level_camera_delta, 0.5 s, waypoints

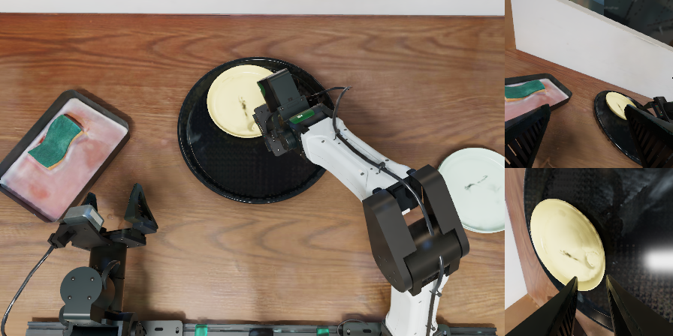R 29 819 380, -25 87 43, 41 49 -77, 35. L -240 700 194, -5 9 99, 94 -33 7, 92. Camera 885, 0 94 33, 100 0 0

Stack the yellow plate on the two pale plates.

R500536499496500496500 L500500500
